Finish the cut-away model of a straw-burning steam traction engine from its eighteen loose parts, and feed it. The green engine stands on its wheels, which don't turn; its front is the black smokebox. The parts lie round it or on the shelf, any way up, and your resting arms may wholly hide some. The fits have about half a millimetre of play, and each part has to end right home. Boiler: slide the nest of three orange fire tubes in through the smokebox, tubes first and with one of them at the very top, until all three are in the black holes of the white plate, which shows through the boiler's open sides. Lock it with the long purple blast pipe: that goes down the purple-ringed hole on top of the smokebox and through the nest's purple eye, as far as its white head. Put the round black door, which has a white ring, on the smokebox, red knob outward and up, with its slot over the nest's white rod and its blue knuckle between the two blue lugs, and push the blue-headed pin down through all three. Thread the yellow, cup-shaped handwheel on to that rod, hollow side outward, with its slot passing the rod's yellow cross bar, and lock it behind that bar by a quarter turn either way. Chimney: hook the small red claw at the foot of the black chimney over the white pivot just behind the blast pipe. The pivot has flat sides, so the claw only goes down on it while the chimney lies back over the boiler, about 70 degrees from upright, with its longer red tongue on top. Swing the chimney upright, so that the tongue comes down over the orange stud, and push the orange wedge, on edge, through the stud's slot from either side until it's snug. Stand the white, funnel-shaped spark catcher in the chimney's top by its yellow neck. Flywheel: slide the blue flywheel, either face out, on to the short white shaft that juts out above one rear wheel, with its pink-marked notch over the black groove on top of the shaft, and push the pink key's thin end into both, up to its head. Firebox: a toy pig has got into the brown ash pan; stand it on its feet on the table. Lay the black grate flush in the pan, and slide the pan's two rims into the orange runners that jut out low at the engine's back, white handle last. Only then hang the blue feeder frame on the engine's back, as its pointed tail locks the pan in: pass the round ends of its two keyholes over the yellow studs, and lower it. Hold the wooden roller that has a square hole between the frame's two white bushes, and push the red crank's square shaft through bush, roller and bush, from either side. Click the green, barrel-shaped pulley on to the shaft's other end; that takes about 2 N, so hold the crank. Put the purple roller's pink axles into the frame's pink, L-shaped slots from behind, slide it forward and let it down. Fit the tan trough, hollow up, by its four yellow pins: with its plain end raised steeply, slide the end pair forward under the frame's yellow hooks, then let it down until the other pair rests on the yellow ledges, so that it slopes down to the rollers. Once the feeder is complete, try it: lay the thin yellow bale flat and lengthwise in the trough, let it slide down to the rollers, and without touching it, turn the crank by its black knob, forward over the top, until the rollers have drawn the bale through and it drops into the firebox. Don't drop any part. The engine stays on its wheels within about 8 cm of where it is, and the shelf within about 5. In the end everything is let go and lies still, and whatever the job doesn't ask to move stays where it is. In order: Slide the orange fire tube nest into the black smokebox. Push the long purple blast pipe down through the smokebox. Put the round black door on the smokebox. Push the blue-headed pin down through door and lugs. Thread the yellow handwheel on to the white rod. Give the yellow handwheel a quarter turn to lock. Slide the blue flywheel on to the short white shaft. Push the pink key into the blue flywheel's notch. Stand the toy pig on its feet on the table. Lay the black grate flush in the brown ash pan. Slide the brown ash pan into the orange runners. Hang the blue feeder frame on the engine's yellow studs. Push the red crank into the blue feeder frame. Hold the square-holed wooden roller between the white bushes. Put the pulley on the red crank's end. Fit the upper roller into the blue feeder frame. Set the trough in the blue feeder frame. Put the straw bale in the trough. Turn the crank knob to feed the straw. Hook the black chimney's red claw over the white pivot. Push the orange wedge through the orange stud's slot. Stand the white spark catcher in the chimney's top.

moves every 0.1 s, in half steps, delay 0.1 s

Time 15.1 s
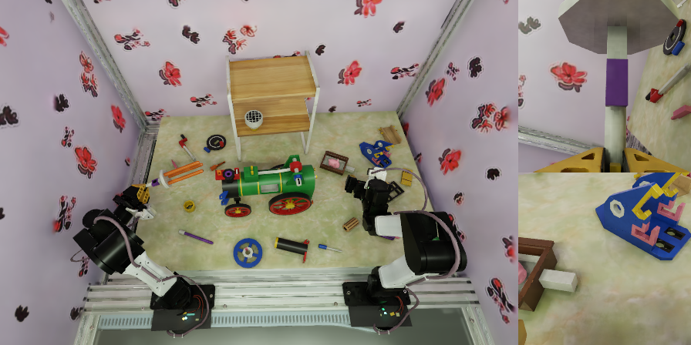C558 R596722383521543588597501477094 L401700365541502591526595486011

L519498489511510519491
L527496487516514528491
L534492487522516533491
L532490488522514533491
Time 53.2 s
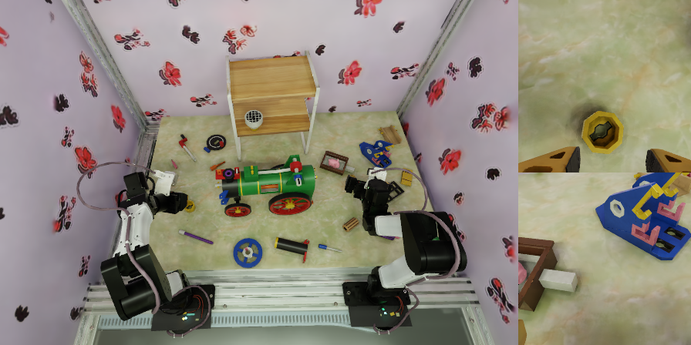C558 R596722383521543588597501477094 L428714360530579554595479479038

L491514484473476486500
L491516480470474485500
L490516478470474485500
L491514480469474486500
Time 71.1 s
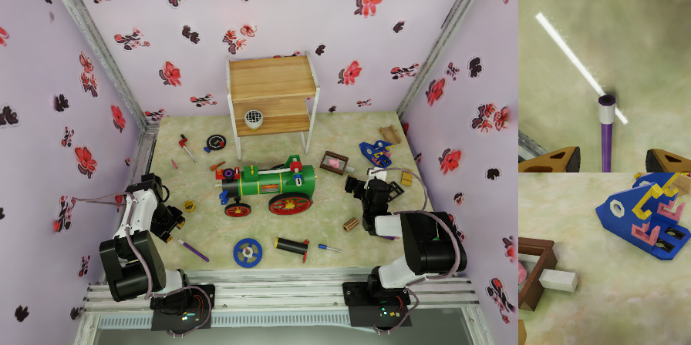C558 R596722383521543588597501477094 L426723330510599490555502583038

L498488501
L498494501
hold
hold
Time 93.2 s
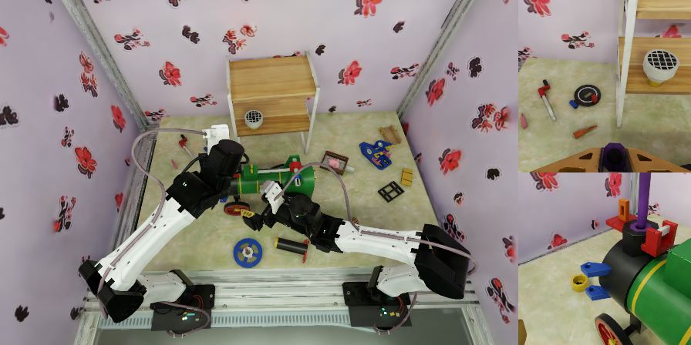C558 R491684344418521554556504583094 L472651368492543590600500508013

L502528499495500503490
L502534499495500503490
L502534499493500504490
L503538501493500504490
L503528501
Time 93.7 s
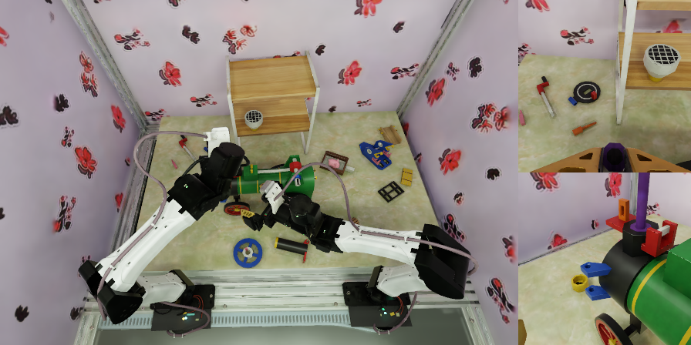C558 R491684344418521554556504583094 L473654368493544590600500508013

L500526500
L500522500
L499520498
L499516498
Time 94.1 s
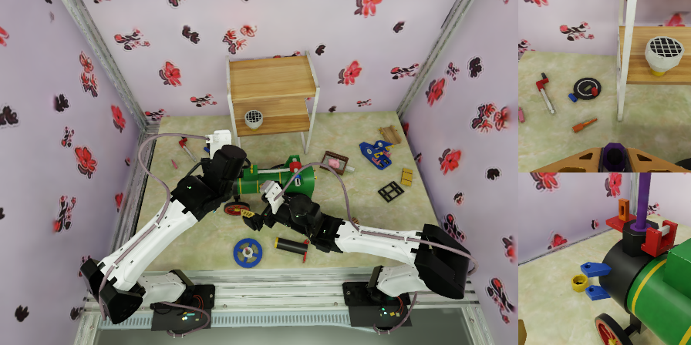C558 R491684344418521554556504583094 L473658368492545589600501508013

L498516497
L498518497
L498518497
L499520498
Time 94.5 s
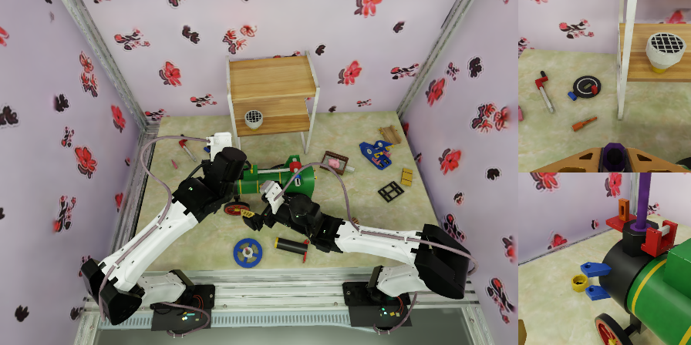C558 R491684344418521554556504583094 L473660368492544589600501508013

L499522498
L499520498
L497522499
L495522499
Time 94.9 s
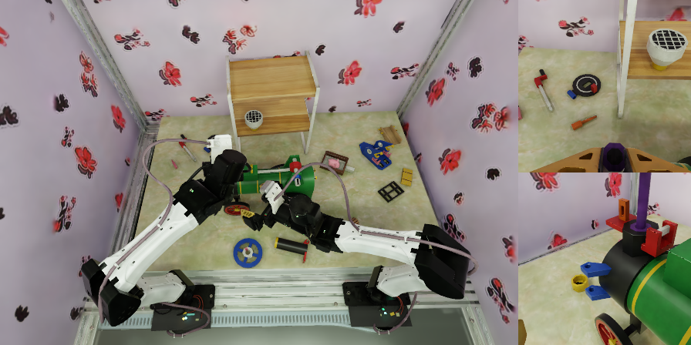C558 R491684344418521554556504583094 L473662368492544589600501508013

L495522499
L497522499
L499522498
L499520498
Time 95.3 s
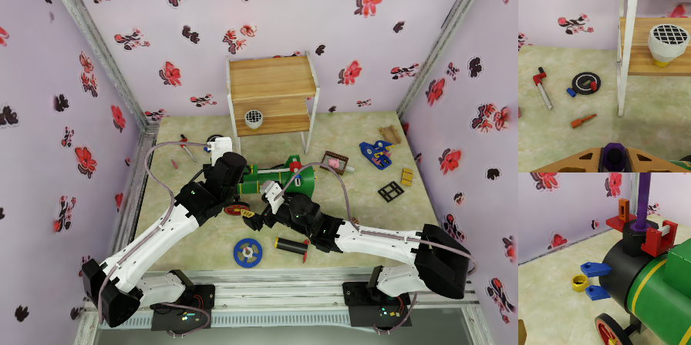C558 R491684344418521554556504583094 L473665368492544589600501508013

L499520498
L499522498
L499520498
L499522498
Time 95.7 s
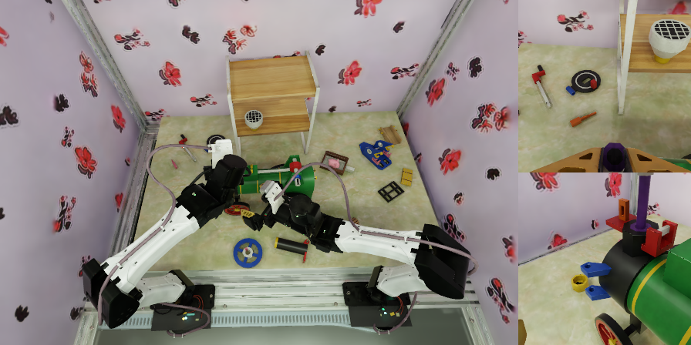C558 R491684344418521554556504583094 L473667368492544589600501508013

L499522498
L499520498
L499522498
L497522499
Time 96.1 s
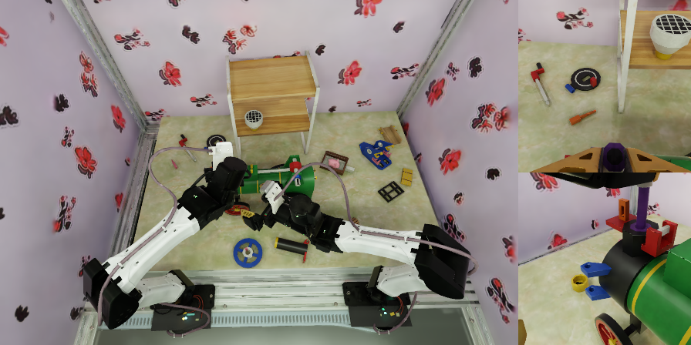C558 R491684344418521554556504583094 L473669368492544589600501508013

L499522498
L499522498
L499524498
L497522499
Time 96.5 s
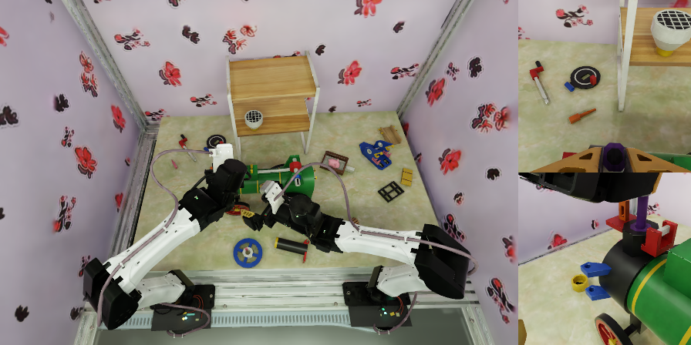C558 R491684344418521554556504583094 L473671368492544589600500508013

L497524499
L499524498
L499522498
L499522498
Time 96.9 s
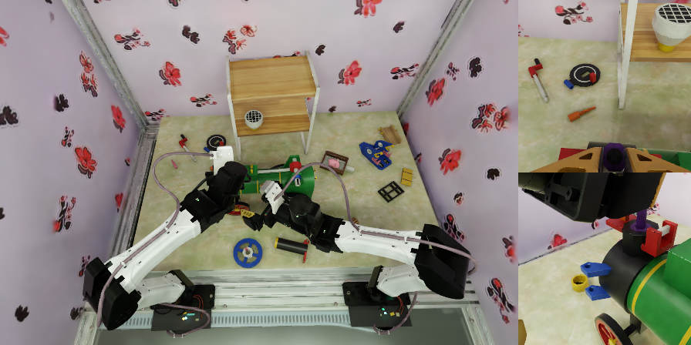C558 R491684344418521554556504583094 L473674368492544589600500508013

L497524499
L497522499
L497520499
L499518498
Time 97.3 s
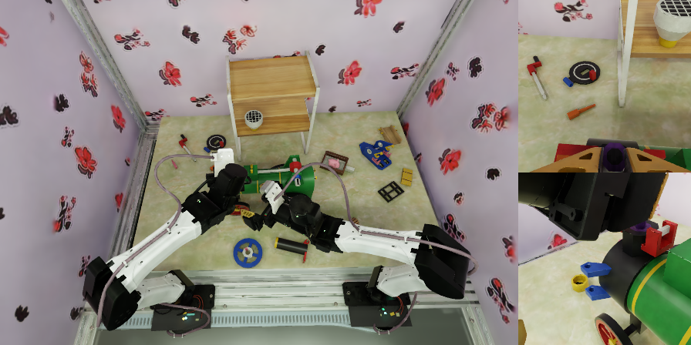C558 R491684344418521554556504583094 L473676368492544589600500508013

L499516498
L499514498
L497510499
L497508499
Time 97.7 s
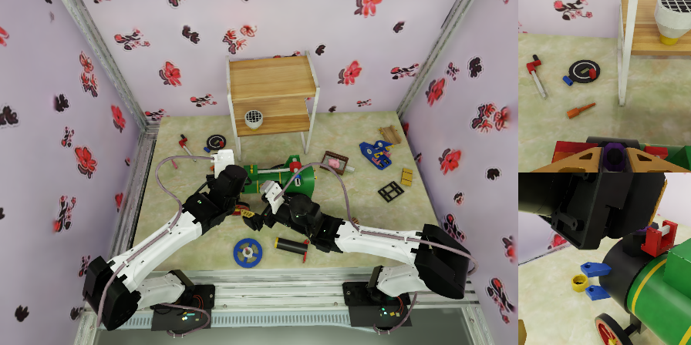C558 R491684344418521554556504583094 L473677368492544589600501508013

L499508498
L499508498
L499506498
L499506498
L499504498
L499504498
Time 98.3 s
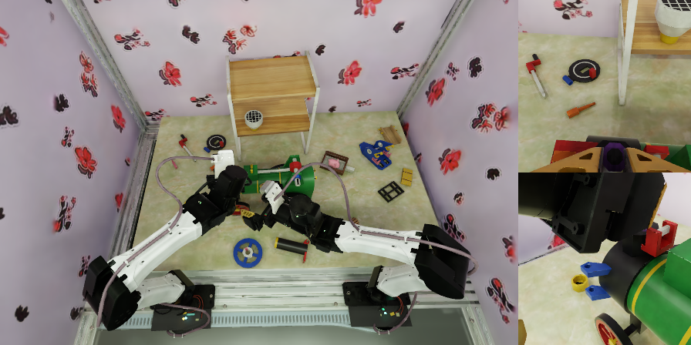C558 R491684344418521554556504583094 L473678368492544589600501508013

L499504498
L499504498
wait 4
L500500500498500501514
L503498501498500501505
L499498494497498502500
L500494488499498503500
L495488480499496503500
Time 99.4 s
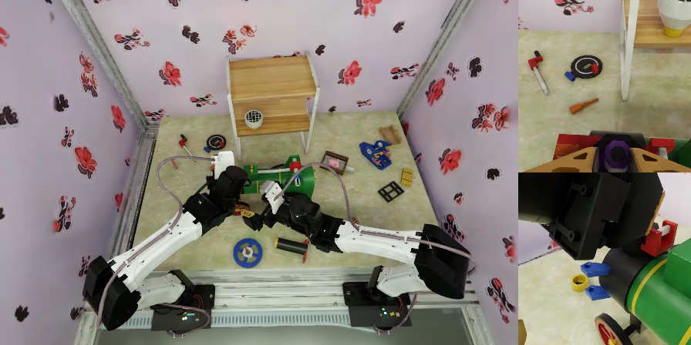C558 R491684344418521554556504583094 L472679367492546588600503508018

L491482468499494505500
L500460456505494497500
L510434446512496488500
L508430463514494485500
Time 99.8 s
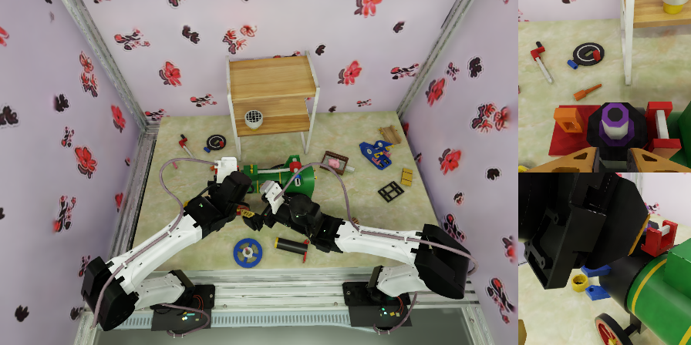C558 R491684344418521554556504583094 L474680360493550586600508504018

L497438483515492486500
L488454500512488488500
L490464503509488492500
L491462505511490491500
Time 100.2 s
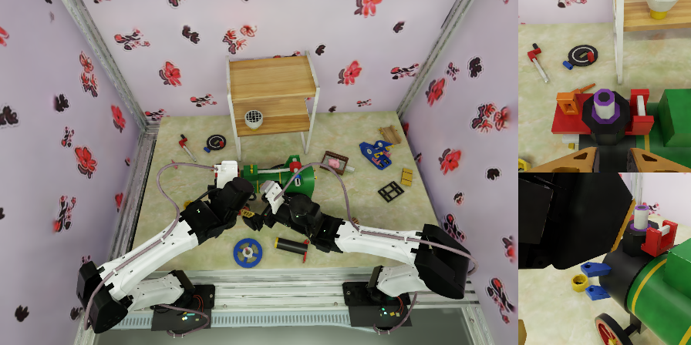C558 R491684344418521554556504583094 L475677357494549587600506504018

L494460506511490491500
L496466505511492491500
L498476504508496493500
L498488501
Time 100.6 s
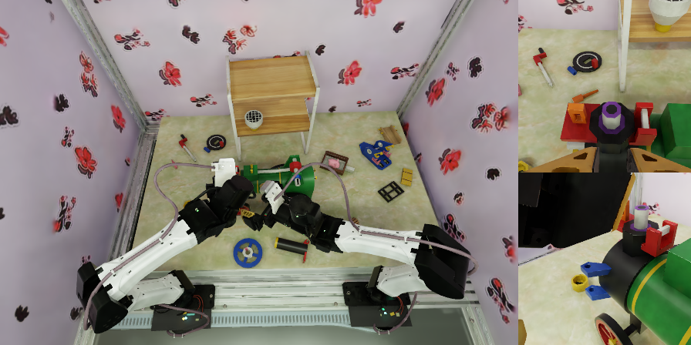C558 R491684344418521554556504583094 L474674358492546588600503508018

L503492501
L503494501
L503494501
L503496501
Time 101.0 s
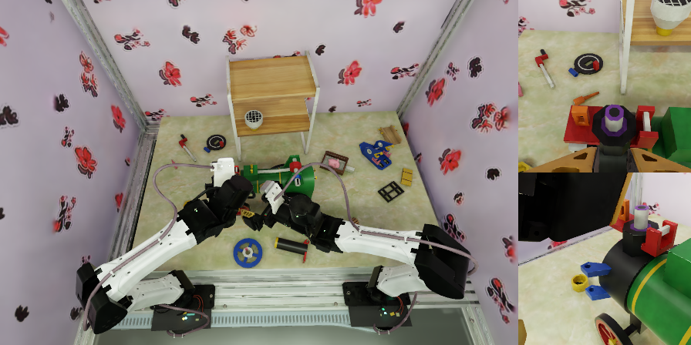C558 R491684344418521554556504583094 L473673358492545589600502508018

L503496501
L504498502
L504498502
L504498502
L504498502
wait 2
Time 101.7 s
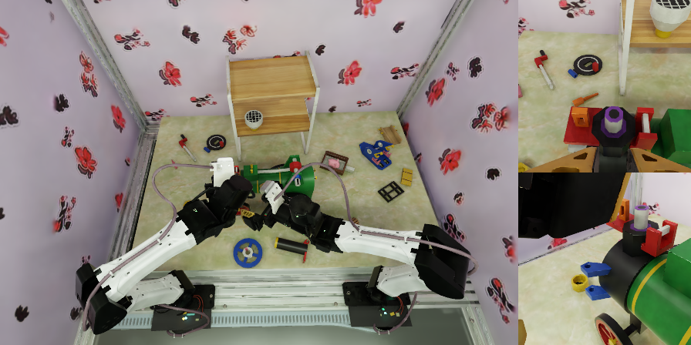C558 R491684344418521554556504583094 L473672358492545589600501508018

hold
hold
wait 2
L513502511493514500500
L523500524489530497500
